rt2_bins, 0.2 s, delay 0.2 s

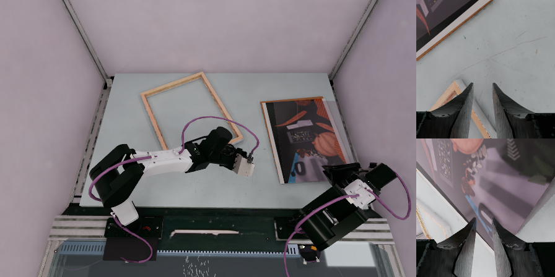R 208 -415 73, 74 -2 -67, -66 -24 -72, 18. L 237 -86 114, 14 -80 -58, -79 26 -55, 22. Camera -167 14 959, 50 3 -87, 1 -100 -2

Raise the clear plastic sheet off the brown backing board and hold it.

0 121 121 123 134 120 116 204 120 112 117 127 107 108 191
